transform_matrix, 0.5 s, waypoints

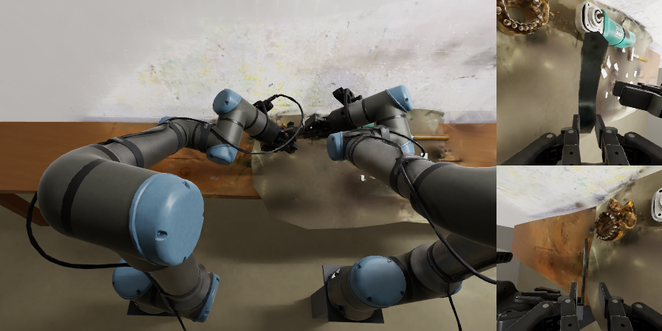R 465 -157 195, 14 73 -67, 13 -68 -72, 30. L 421 -115 171, 8 -67 -74, 9 -74 67, 23. Camera -134 1 953, 52 3 -85, 3 -100 -1
right matrix: 0.981 0.127 0.145 0.465 -0.019 -0.683 0.730 -0.157 0.192 -0.719 -0.667 0.195; gripper: 0.030
left matrix: 0.993 0.093 0.076 0.421 0.120 -0.736 -0.666 -0.115 -0.006 0.671 -0.742 0.171; gripper: 0.023

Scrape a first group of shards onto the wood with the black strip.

right matrix: 0.986 0.087 0.143 0.459 -0.050 -0.662 0.748 -0.155 0.159 -0.744 -0.649 0.197
left matrix: 0.993 0.094 0.075 0.420 0.120 -0.736 -0.666 -0.116 -0.007 0.671 -0.742 0.172; gripper: 0.000
